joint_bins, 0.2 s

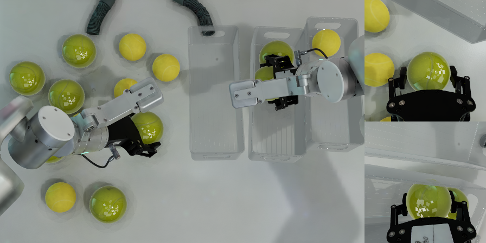R joints 78 27 -90 -51 6 3 54, 622 -167 49, 31 28 -91, 90 22 38, 62. L joints -72 38 88 -77 -55 39 -27, 536 78 38, 29 -49 -82, -87 -50 0, 69. Camera 304 -2 867, 28 1 -96, -1 -100 -1

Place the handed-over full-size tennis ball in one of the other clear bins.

128 129 128 127 128 129 127 255 128 127 129 129 129 127 127 180
